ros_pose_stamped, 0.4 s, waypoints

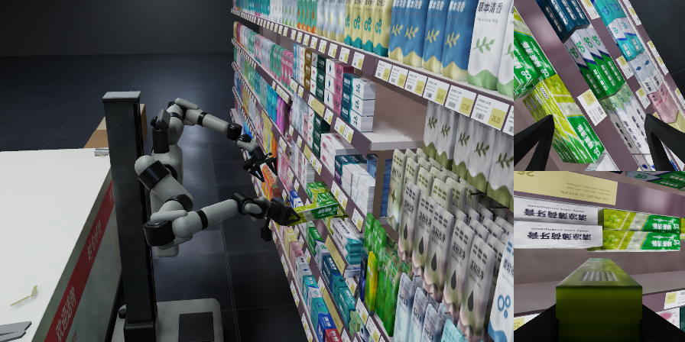R 500 -223 676, 83 36 -43, -39 92 1, 33. L 466 173 682, 45 -33 -83, -66 51 -55, 76. Camera 168 -1780 1429, 12 93 -34, 99 -12 0
right_pose: {position: {x: 0.4998, y: -0.2231, z: 0.6755}, orientation: {x: -0.166, y: 0.830, z: 0.113, w: 0.520}}
right_gripper: {position: 0.0325}
left_pose: {position: {x: 0.4662, y: 0.1734, z: 0.6817}, orientation: {x: -0.423, y: 0.859, z: -0.256, w: 0.133}}
left_gripper: {position: 0.0758}

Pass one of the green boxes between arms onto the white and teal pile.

right_pose: {position: {x: 0.5733, y: -0.2769, z: 0.6695}, orientation: {x: -0.087, y: 0.845, z: 0.050, w: 0.526}}
right_gripper: {position: 0.0000}
left_pose: {position: {x: 0.4646, y: 0.1692, z: 0.6809}, orientation: {x: -0.419, y: 0.860, z: -0.260, w: 0.129}}
left_gripper: {position: 0.0762}
